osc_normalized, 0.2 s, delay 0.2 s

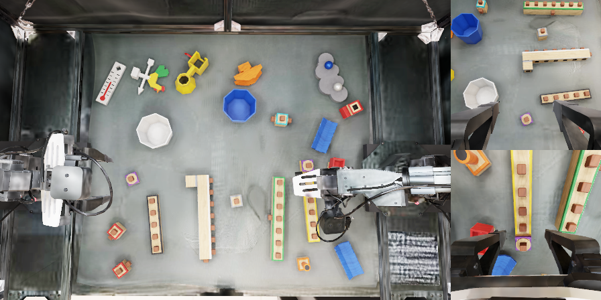R -7 -220 64, 0 1 -100, -8 100 1, 57. L -7 235 270, 0 -56 -83, -100 1 -1, 61. Camera -8 10 864, 10 -1 -100, 1 -100 1

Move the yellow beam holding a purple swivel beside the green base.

[0.002, 0.004, -0.011, 0.000, 0.000, 0.000, -0.83, 0.000, 0.000, 0.000, 0.000, 0.000, 0.000, -1.00]
